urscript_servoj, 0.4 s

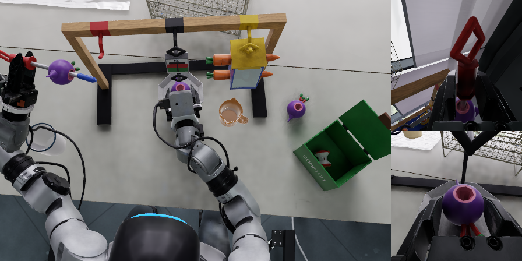R joints -48 -6 33 5 40 37 -41, 397 26 80, 90 22 -38, 24 -97 1, 48. L joints -48 43 59 51 -94 77 -24, 357 312 287, 73 -29 62, -57 24 79, 18. Camera 86 -43 927, 24 2 -97, 10 -100 0
servoj([-0.8376, -0.1090, 0.5722, 0.0828, 0.6988, 0.6427, -0.7124]) # right
rq_move(104) # right
servoj([-0.8347, 0.7441, 1.0363, 0.8854, -1.6401, 1.3408, -0.4165]) # left
rq_move(198) # left

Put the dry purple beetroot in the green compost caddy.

servoj([-0.6495, -0.1643, 0.5816, -0.3532, 0.7809, 0.8400, -0.9173]) # right
rq_move(244) # right
rq_move(253) # left
